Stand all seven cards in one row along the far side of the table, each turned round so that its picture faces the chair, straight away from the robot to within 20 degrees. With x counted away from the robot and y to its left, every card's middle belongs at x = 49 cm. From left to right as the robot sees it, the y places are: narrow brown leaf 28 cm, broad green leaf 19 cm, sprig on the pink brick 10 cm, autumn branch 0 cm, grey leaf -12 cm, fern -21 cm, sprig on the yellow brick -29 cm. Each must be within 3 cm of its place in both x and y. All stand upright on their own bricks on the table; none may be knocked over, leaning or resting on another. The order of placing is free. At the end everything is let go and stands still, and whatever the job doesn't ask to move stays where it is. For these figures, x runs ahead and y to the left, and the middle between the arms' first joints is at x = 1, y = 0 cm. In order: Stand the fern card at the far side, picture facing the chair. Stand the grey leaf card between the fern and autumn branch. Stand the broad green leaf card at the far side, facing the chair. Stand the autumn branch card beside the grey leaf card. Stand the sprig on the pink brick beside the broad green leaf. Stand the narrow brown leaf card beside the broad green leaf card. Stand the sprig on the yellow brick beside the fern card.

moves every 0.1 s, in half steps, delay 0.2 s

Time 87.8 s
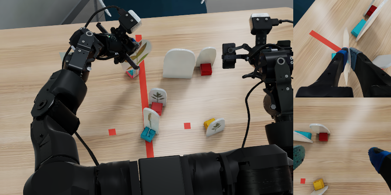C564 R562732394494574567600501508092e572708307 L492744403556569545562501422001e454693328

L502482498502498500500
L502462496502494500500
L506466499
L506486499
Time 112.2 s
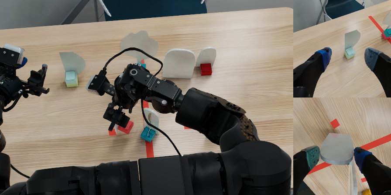C564 R479757358478597504534504594049e539704330 L429733383530547583594500466051e426703288

R498504466502460498490
R498504466502460500490
R500506468502460500490
R501512472502464500490
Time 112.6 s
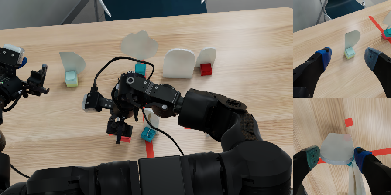C564 R479758350478598499506503600049e541703331 L429733383530547583594500466051e426703288

R501516474502468500490
R505518478502474500490e502514486
R502518484500484500490e500516484
R498518486498492502490
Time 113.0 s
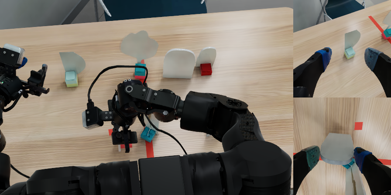C564 R479760346479598497482500598049e541703331 L429733383530547583594500466051e426703288

R499518490
R499518490498496500490
R501520488
R499518490
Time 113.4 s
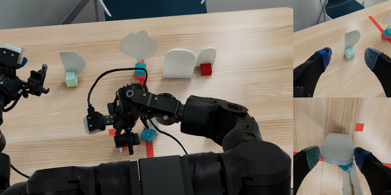C564 R480763345479598497477498597049e542704330 L429733383530547583594500466051e426703288

R497512490496498502530
R497506492496498502530
R497502492498498500524
R497502492498500500505
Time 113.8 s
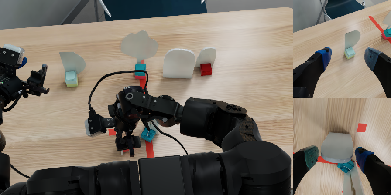C564 R480765345480598496476499597062e541705329 L429733383530547583594500466051e426703288

R497502492
R499502494
R499502494
R498502496
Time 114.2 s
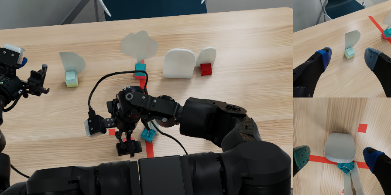C564 R480765345480598496475499597077e541705329 L429733383530547583594500466051e426703288

hold
hold
hold
hold
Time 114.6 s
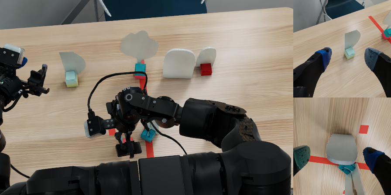C564 R480766344479598495475499597077e541705329 L429733383530547583594500466051e426703288

R504470502
R510440503
R503438504
R515444526503506504500 Le486486498
R530448536501514506500 Le484482498
R538444549503518508500
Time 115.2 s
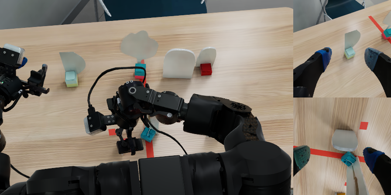C564 R481757343480598494475501597077e544704331 L429733383530547583594500466051e426703288

R542454549503520508500e554466519
R546462552503524510500e555464515
R552468555503524508500
R532480534501514506500
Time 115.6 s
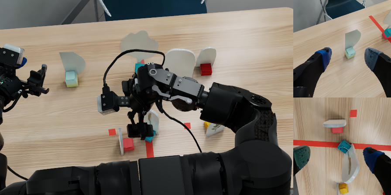C564 R489748351474596496488501599077e553700333 L429733383530547583594501466051e424701288

R530480534503516508500 L514506488496508503525e483480494
R542478537503522510500 L529512477493516505525e479476491
R561476548503526508500e553472492 L538516470491522505513
R561480544501526508500e552472490 L542516467492522503500
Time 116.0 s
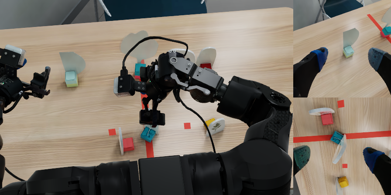C564 R497744359468595501501500600077e561696333 L430734381532549581593501463068e423699287

R561480542503524508500 L543518465489524505500
R564480540505526511500 L543524461487524505500
R540486523503516506500 L527518473492516503500e488482497
R540492517501514506500 L527518473493516505500e486478498
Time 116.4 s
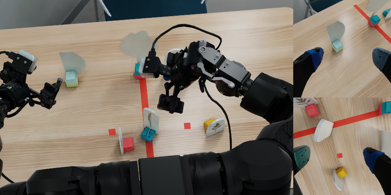C564 R510741367463593508520499598077e571692330 L438736376542554573586501449075e421697286

R548490520501518510500 L534516472493518507500
R573488529503526508500 L542516469493522505500
R548492520502516504500 L527512477494516503500
R546494518502516504500 L525516473493516505500
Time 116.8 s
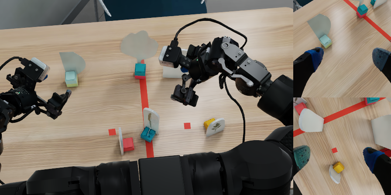C564 R519739372459590515532499595077e578690326 L444740371549559565580500439075e419694285

R554492521503520508500 L532516468493520507500e490482503
R576492525505526509500 L543520463491524507500e489482505
R550496516503516504500 L527512477495516505500
R546496516503516504500 L529510477497516506500
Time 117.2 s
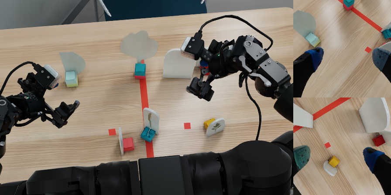C564 R530737376458588522545499589077e583687321 L450743365554564555571500430075e418692285

R554492523505520509500 L534514470495520507500
R575492527505526507500 L543518463493524507500
R552494518502516504500 L527514475495516505500e495488509
R544494517503514504500 L529512475495518505500e495486511
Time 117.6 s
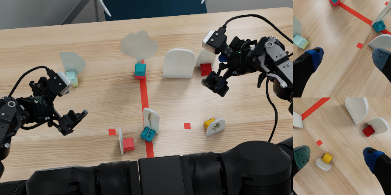C564 R541736380457585530557499582077e587685317 L455745360557568547563501422075e418691286

R555490525507520507500 L530514469495520509500
R573490529507526507500 L541516465495524509500
R548494518503518504500 L527512475495516505500
R542494517503516504500 L529512477495516505500
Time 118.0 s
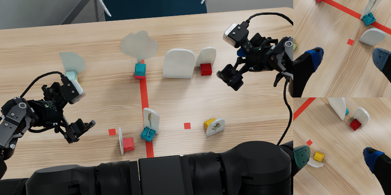C564 R551735385458582539567499574077e589683314 L461748355559572537553501415075e417690287

R553490525507520507500 L534516470495520509500e500494516
R565490528507524507500 L543516465495524507500e500494518
R548494518503516504500 L527510477497516506500
R537494514504512502500 L520508484499512506500
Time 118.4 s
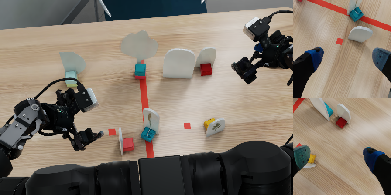C564 R561734389460579547576500564077e590682313 L468751349559576527541500409075e418691289

R532492516506512503500 L520510482499512506500
R532492516505512505500 L520508482500512504500
R529494512504510502500 L516508484500510504500e498490514
R523496509504508502500 L514506486498508504500e496488516
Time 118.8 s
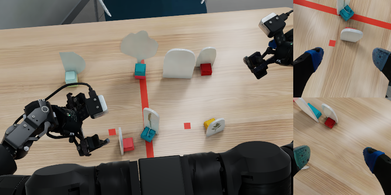C564 R569733393463577553582500557077e590682312 L472753346558578521534500406075e418691291

R517496508504506502500 L511504489498506504500
R517496506502506502500 L509502493500504502500
R515496506502506502500 L509504491500504502500
R515494506502506502500 L511504491500506502500
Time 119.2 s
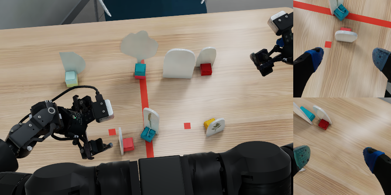C564 R573732394465575556585500553077e590682312 L474754344557580518529500404075e418690293

R515494508504506500500 L509506491498506502500
R507494505 L505504493
R504496502 L501502494
R504498500 L500502496
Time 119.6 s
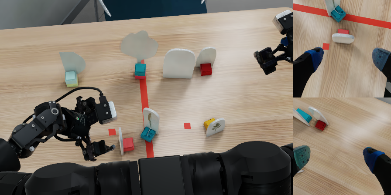C564 R575732395466574558587501550077e590682312 L476754343557580516527500404075e419690293

L500502496
L500502496
L500502496
hold
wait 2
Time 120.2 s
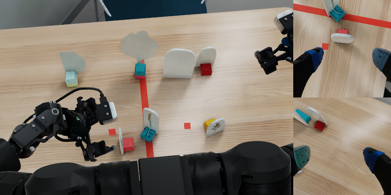C564 R576732395467574559587500549077e591682312 L476755343557581515526500404075e419691294

hold
L515520510502504500500
L528538521502508500500
L528550518
L517548512
L507536505
L506530501
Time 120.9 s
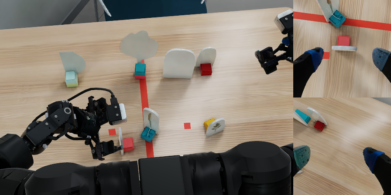C564 R576732395467574559587500549077e591682312 L481761345558580514521501402075e423696298

L506530501
L506522499
L500514498498498502485
L498510502498498500485
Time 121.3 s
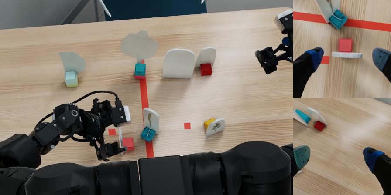C564 R576732395467574559587500549077e591682312 L483766346558580513521501402075e426699300

L500508502500498500460
L498504500500498502460
L498502498500498500460
L496504500500498500460
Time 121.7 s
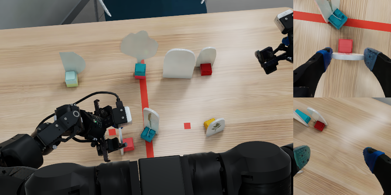C564 R576732395467574559587500549077e591682312 L483767346558581513522501402048e427699300

L498504500498498500460
L500502500500498500460
L494484501500496500490
L490464503500494500490
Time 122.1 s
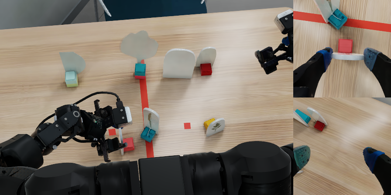C564 R576732395467574559587500549077e591682312 L483767346558581513522501402048e427699300

L493470505
L501484508
L501492506
L503492506
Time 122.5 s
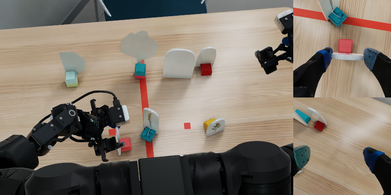C564 R576732395467574559587500549077e591682312 L482764345557581514524500403048e425698299

L503494506
L501496506
L500498504
hold
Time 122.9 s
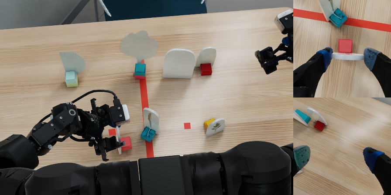C564 R576732395467574559587500549077e591682312 L482764346557581514524500403048e425698299

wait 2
L480486514498484502490
L460474527498470502490
L453480539502464504490
L459492539500462502490
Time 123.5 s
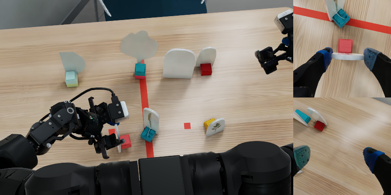C564 R576732395467574559587500549077e591682312 L480762348556581518532499405048e424697298

L473498541500462500490
L477504544498462502490
L486506547498462502490
L496502552500462500490
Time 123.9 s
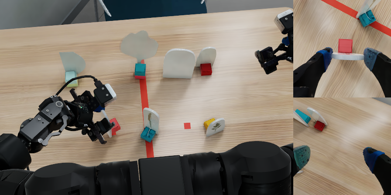C564 R576732395467574559587500549077e591682312 L473759357548581533556501417048e423696297

L501500557500462498490
L501502559500462500490
L499502560500462500490
L495502558500462500490
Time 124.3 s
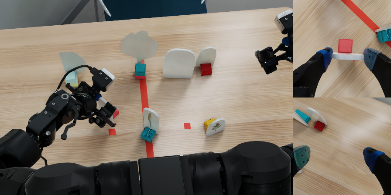C564 R576732395467574559587500549077e591682312 L472759368537581545577501436048e427699301

L489504555500460500490
L489506555500460500490
L489506555498462500490
L489506555498462500490
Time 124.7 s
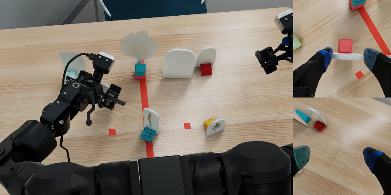C564 R576732395467574559587500549077e591682312 L472759380523581554591501459048e434703307

L487504557500460500490
L487506555500462502490
L492504535500478502490
L493508527500482502490
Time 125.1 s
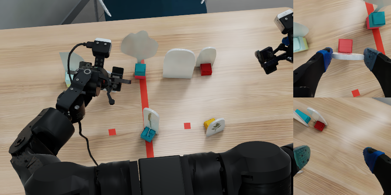C564 R576732395467574559587500549077e591682312 L470760391508581558599500486048e443704313

L489516527500480502490
L495516528500480502490
L493514523500484502490
L492508513500490502490
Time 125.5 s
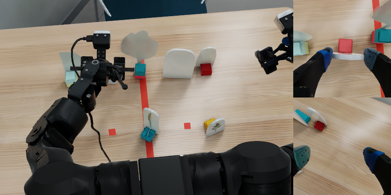C564 R576732395467574559587500549077e591682312 L470762398500581559600500500048e451704319

L491510505
L494514503500496502490
L498518504500496500490
L500512502
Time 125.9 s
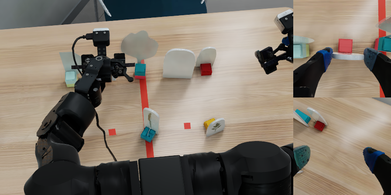C564 R576732395467574559587500549077e591682312 L469764400495581559600501507048e456702321

L498510500
L500512502
L502510502
L500508502
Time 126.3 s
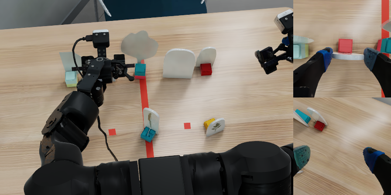C564 R576732395467574559587500549077e591682312 L469766401494581559600501508048e458702322

L498504502500500500526
L500502500500500500526
L500500500500500500521
hold
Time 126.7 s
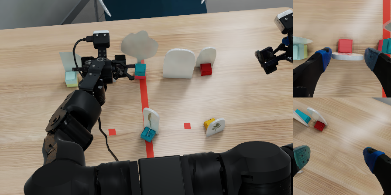C564 R576732395467574559587500549077e591682312 L469767401494581559600501508059e460701323

hold
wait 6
L502472486
L503444472
L515426460500508500500
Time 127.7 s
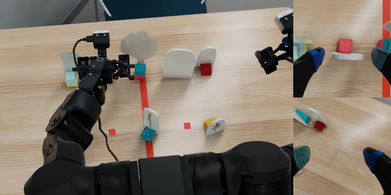C564 R576732395467574559587500549077e591682312 L469766401494581558600501509071e458702322

L529424447494514499500
L541444443488524499500
L547464443484530498500
L531486463488520499500
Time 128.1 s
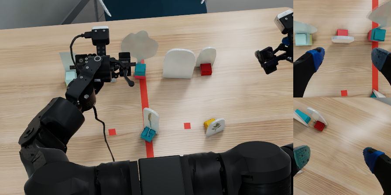C564 R576732395467574559587500549077e591682312 L471753392498584555600500504071e447703317

L530484467490518501500e501506494
L536482452484522502500e501506494
L535484460488518499500
L537486458490518501500
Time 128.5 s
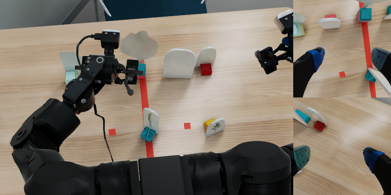C564 R576732395467574559587500549077e591682312 L478748384505589545599499489071e443702316

L541486447485522504500
L540486450487522505500
L540486454489520505500
L543492447487520506500
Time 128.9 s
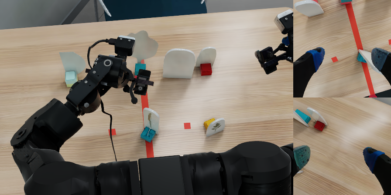C564 R576732395467574559587500549077e591682312 L485745374511593535597498476071e444702317

L544492449489520505500
L526496471494512503500
L519500476495508505500
L517506474495508505500e503488512
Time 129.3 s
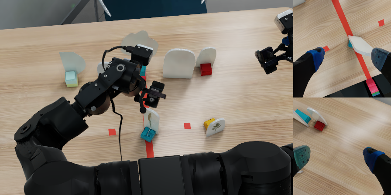C564 R576732395467574559587500549077e591682312 L493743365512596526593498464071e445701318

L521506472495510505500e503488512
L515504480497508506500
L514504482498506504500
L512504483498506504500
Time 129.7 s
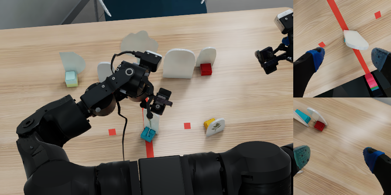C564 R576732395467574559587500549077e591682312 L497744361511597522591499459071e446700320

L510504487498506504500
L510502487498506504500
L508502487
L507504489500504504500
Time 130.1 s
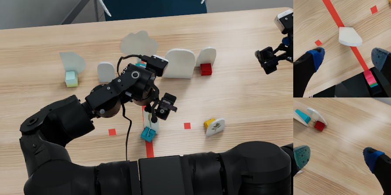C564 R576732395467574559587500549077e591682312 L499744358510598520590499456071e447700321

L503504492
L500502496
hold
hold
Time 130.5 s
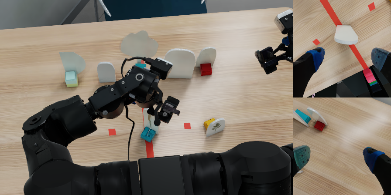C564 R576732395467574559587500549077e591682312 L501744356510598519589500454071e448700321

hold
hold
hold
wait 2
L504524500500502500500
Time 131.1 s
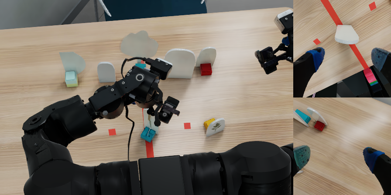C564 R576732395467574559587500549077e591682312 L500745356509598519589501454071e449700321

L510548503500506500500
L508562501
L502558500
L500538500
L500530498
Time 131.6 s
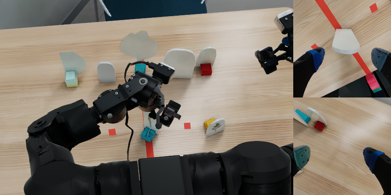C564 R576732395467574559587500549077e591682312 L502752357510598520587501451071e450702320

L504528500
L502522498
L500514498498500500487
L500512498498500500487e507512489
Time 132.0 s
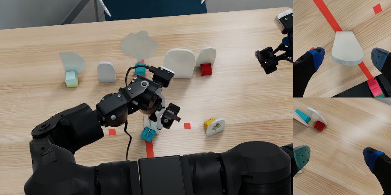C564 R576732395467574559587500549077e591682312 L502757358509598519588501452071e452704319

L500510496498500500460e507512489
L503506494496500498460
L500504498498500498460
L500504498498500500460
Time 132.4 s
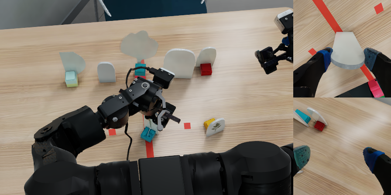C564 R576732395467574559587500549077e591682312 L502759358509598520587502451047e453705318

L500504496498500500460
L494486497500502500490
L488466499500506500490
L492470501
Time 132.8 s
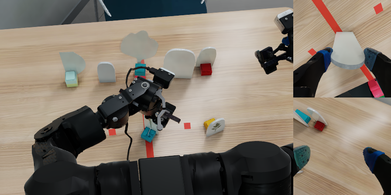C564 R576732395467574559587500549077e591682312 L502758358509598519587501451047e453705318

L501482508
L502496502
L502496502
L502496502
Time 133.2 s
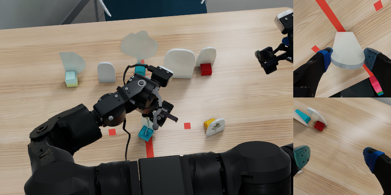C564 R576732395467574559587500549077e591682312 L500755357509598519586501449047e451704318

L502496502
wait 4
L472484499505514505490
L446468497509528509490
L430472500513532512490
L434484496513536510490
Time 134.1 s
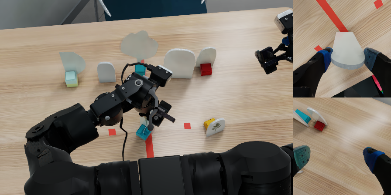C564 R576732395467574559587500549077e591682312 L497753358509598520583504444047e448703317

L434496494513536508490
L434498496515534508490
L434502494515534508490
L436504494515534508490
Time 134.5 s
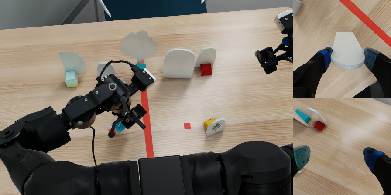C564 R576732395467574559587500549077e591682312 L483749358509596527566515426047e435698313

L436506492517534508490
L437508490515534506490e459486441
L435512488513534506490e463486437
L436510492516532504490
